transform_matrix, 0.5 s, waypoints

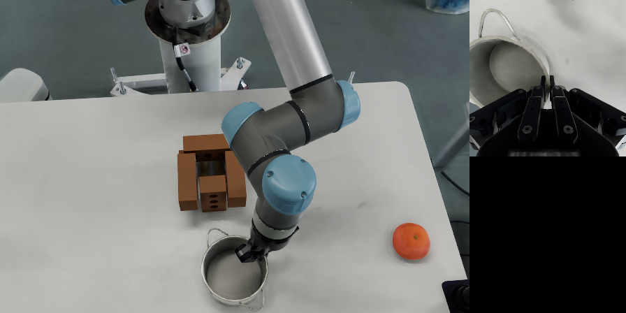R 567 442 55, 8 -5 -100, -82 57 -9, 8. Camera 842 485 973, -43 -17 -88, -40 92 2
matrix: -0.571 -0.817 0.079 0.567 -0.821 0.569 -0.047 0.442 -0.006 -0.092 -0.996 0.055; gripper: 0.008

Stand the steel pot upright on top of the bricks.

matrix: -0.589 -0.805 0.071 0.560 -0.808 0.586 -0.052 0.436 0.000 -0.087 -0.996 0.167; gripper: 0.000
